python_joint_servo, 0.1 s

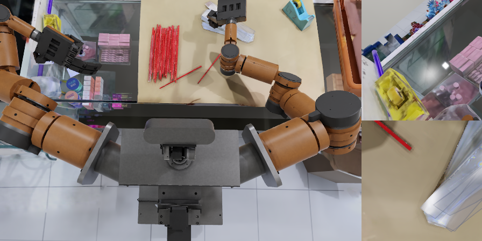R joints 145 -94 31 48 -39 -70 -103, 642 -215 63, -1 -10 -100, -77 63 -5, 28, tips -94 -77 146, -102 -120 145, -68 -125 143, -37 -90 43, -19 -109 35. L joints -91 -31 -116 64 -122 -125 -36, 439 511 90, 57 1 -82, 2 -100 0, 151, tips -94 46 167, -183 207 115, -159 231 111, -37 90 43, -19 109 34. Camera -146 -6 1270, 22 1 -98, 1 -100 0
right.servo_j([2.531, -1.633, 0.546, 0.833, -0.680, -1.224, -1.794])
right.gripper.move(0.028)
right.move_thumb(-0.094, -0.077, 0.146)
right.move_index(-0.102, -0.120, 0.145)
right.move_middle(-0.068, -0.125, 0.143)
right.move_ring(-0.037, -0.090, 0.043)
right.move_little(-0.019, -0.109, 0.035)
left.servo_j([-1.582, -0.538, -2.022, 1.119, -2.127, -2.185, -0.634])
left.gripper.move(0.151)
left.move_thumb(-0.094, 0.046, 0.167)
left.move_index(-0.183, 0.207, 0.115)
left.move_middle(-0.159, 0.231, 0.111)
left.move_ring(-0.037, 0.090, 0.043)
left.move_little(-0.019, 0.109, 0.034)

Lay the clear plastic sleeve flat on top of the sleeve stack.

right.servo_j([2.526, -1.643, 0.522, 0.763, -0.694, -1.190, -1.735])
right.gripper.move(0.026)
right.move_index(-0.102, -0.121, 0.145)
right.move_middle(-0.068, -0.125, 0.142)
right.move_ring(-0.037, -0.091, 0.043)
